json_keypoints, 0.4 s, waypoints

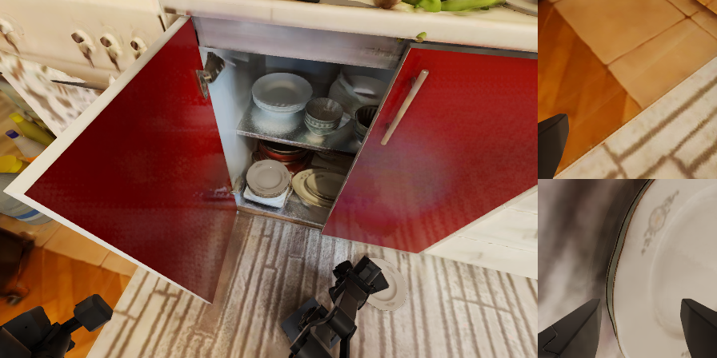R -12 -458 -7, -18 -50 -85, -26 -81 53, 39. L 353 232 284, 76 2 -65, 3 -100 0, 86. Camera 61 -107 856, 48 -34 -81, -58 -82 0
{"right": {"points": [9.6, -398.4, 94.7, -4.4, -434.6, -22.6, -19.6, -482.1, 8.7]}, "left": {"points": [261.7, 229.8, 362.1, 354.5, 178.8, 284.7, 351.8, 284.8, 284.2]}}

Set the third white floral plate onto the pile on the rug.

{"right": {"points": [10.4, -394.7, 119.2, -2.6, -429.6, 1.4, -18.2, -477.7, 32.2]}, "left": {"points": [261.5, 229.7, 362.0, 354.5, 178.9, 284.7, 351.7, 284.9, 284.3]}}
